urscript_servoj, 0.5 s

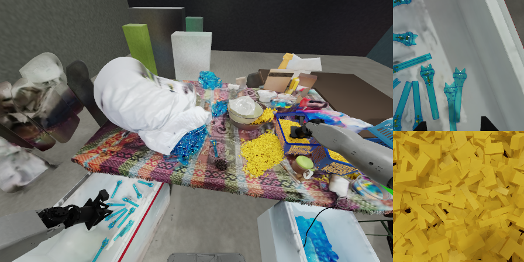R joints -51 -57 64 63 -89 -41 -16, 737 -553 76, 51 -9 -85, -17 -99 1, 9. L joints 30 96 -83 -109 56 8 12, 326 481 1, 35 -31 -88, -66 -75 0, 35. Torso joints -371. Base. Camera 161 59 715, 69 0 -72, 0 -100 0
servoj([-0.8928, -1.0012, 1.1141, 1.0923, -1.5568, -0.7218, -0.2786]) # right
rq_move(230) # right
servoj([0.5166, 1.6768, -1.4504, -1.9007, 0.9713, 0.1435, 0.2162]) # left
rq_move(157) # left
set_torso([-0.371])
set_base([0.000, 0.000, 0.0000])

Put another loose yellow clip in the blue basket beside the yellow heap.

servoj([-0.9207, -0.9639, 1.1564, 1.0096, -1.5414, -0.6993, -0.2301]) # right
rq_move(255) # right
rq_move(154) # left
set_base([0.000, 0.000, -0.0006])
